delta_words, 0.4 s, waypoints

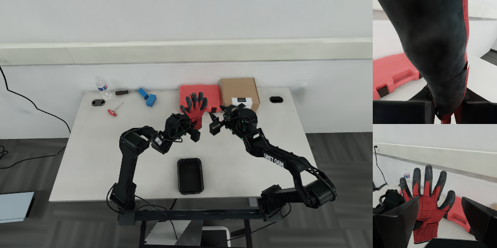R 132 743 518, -59 19 79, 80 1 60, 58. L 42 900 558, 69 27 67, 72 -13 -69, 10. Camera 1165, 0 86 52, 100 0 0

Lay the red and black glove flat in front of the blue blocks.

R right 104 up 8 near 31 cw 17 open 22 L left 108 down 7 away 36 tipnear 22 ccw 21 tipright 15 close 10
